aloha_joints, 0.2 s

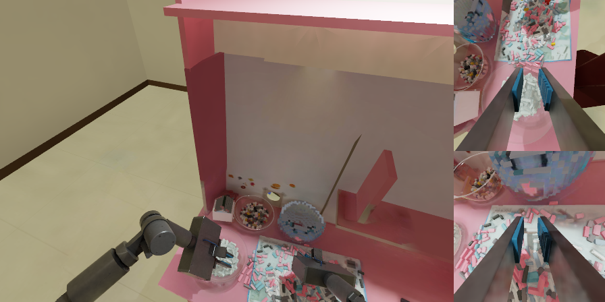R joints 90 -93 59 81 -24 -45 -128, 368 -252 78, 66 9 -74, -11 -97 -22, 17. L joints -102 -98 138 -88 -25 74 57, 332 6 144, 3 -58 -81, -96 20 -18, 20. Torso joints 277. Base. Camera 57 0 840, 75 1 -66, 0 -100 -1
[-1.778, -1.716, 2.405, -1.537, -0.438, 1.287, 0.988, 0.27, 1.577, -1.620, 1.032, 1.414, -0.415, -0.791, -2.230, 0.24, 0.277, 0.000, 0.000, 0.000]

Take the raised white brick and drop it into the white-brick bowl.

[-1.813, -1.664, 2.301, -1.437, -0.780, 1.228, 1.166, 0.27, 1.482, -1.574, 1.054, 1.504, -0.222, -0.597, -2.207, 0.15, 0.277, 0.000, 0.000, -0.001]
